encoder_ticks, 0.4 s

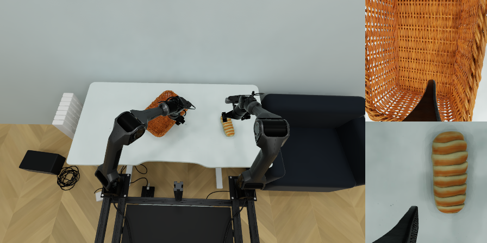R joints 0 108 -62 3 39 -12, 361 -291 137, 12 2 -99, 17 -99 0, 100. L joints -43 124 -89 22 57 -21, 359 52 145, 26 14 -96, -55 -79 -26, 69. Camera -152 -4 1084, 46 0 -89, 2 -100 2
2051,3272,1345,2084,2493,1914,100,1557,3456,1040,2300,2693,1806,69

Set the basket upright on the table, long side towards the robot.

2055,3318,1299,2081,2518,1908,100,1540,3505,978,2291,2731,1823,68
